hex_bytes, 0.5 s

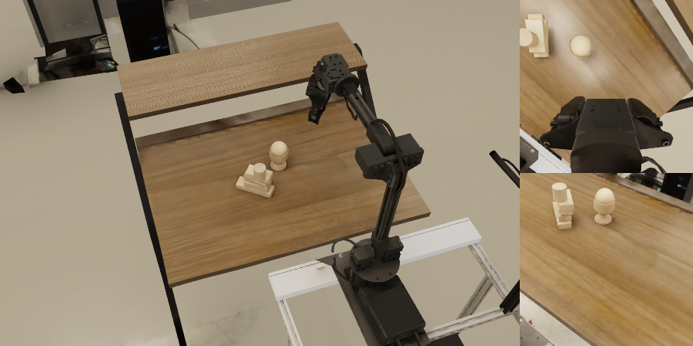R 130 853 886, -8 98 19, 39 -14 91, 50. Camera 1049, 0 77 63, 100 0 0

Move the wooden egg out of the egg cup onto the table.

A636DD97588D71BABD000
